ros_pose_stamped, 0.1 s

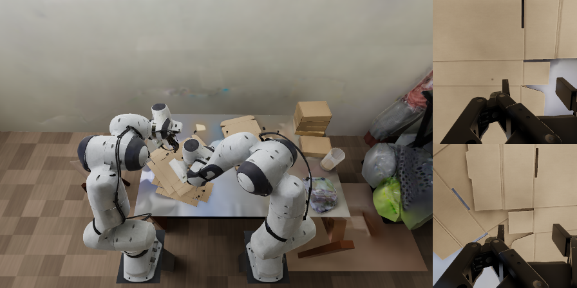R 394 79 54, 8 6 -99, 77 63 10, 61. L 556 207 53, -8 -7 -99, 77 63 -10, 60. Camera -142 -31 1247, 52 -2 -86, 0 -100 2
right_pose: {position: {x: 0.3937, y: 0.0794, z: 0.0536}, orientation: {x: 0.429, y: 0.902, z: 0.047, w: 0.023}}
right_gripper: {position: 0.0606}
left_pose: {position: {x: 0.5559, y: 0.2071, z: 0.0530}, orientation: {x: -0.428, y: -0.902, z: 0.047, w: 0.023}}
left_gripper: {position: 0.0598}

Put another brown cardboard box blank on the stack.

right_pose: {position: {x: 0.3940, y: 0.0779, z: 0.0532}, orientation: {x: 0.429, y: 0.902, z: 0.046, w: 0.024}}
right_gripper: {position: 0.0599}
left_pose: {position: {x: 0.5579, y: 0.2088, z: 0.0539}, orientation: {x: -0.428, y: -0.902, z: 0.045, w: 0.021}}
left_gripper: {position: 0.0599}
